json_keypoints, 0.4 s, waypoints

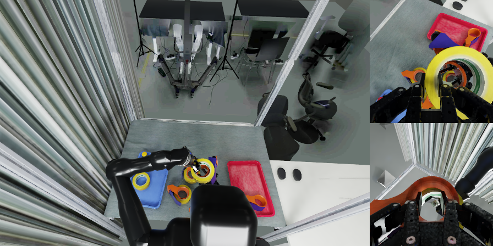R 346 -13 342, 37 61 71, -83 56 -5, 34. L 371 16 420, 33 -46 -82, -85 -53 -4, 23. Camera -67 69 1284, 62 3 -78, 6 -100 2
{"right": {"points": [301.7, -86.1, 257.4, 368.1, -28.4, 343.4, 323.6, 1.6, 340.7]}, "left": {"points": [331.5, 71.4, 518.5, 352.8, 4.5, 418.9, 389.2, 27.0, 420.7]}}

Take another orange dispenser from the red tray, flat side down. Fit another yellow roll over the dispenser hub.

{"right": {"points": [301.7, -86.3, 257.6, 385.0, -39.8, 344.4, 306.7, 12.9, 339.7]}, "left": {"points": [344.9, 77.8, 510.9, 375.5, 16.8, 411.7, 392.5, 27.3, 412.5]}}
